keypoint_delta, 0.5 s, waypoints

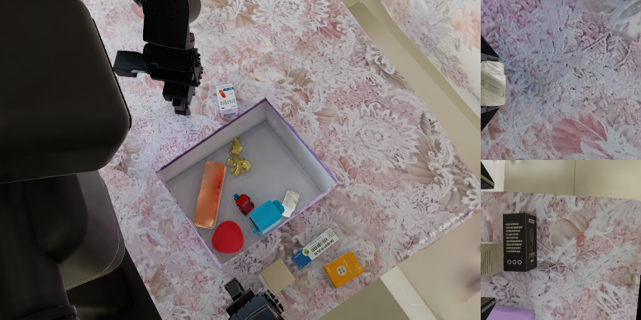R 29 861 -2, 8 99 9, -60 -2 80, 102. L -125 895 466, 2 100 7, 19 -7 98, 44. Camera 955, 0 94 34, 100 0 0

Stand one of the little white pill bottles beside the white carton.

R500500500503500496497500504 L495527500492503456507497542
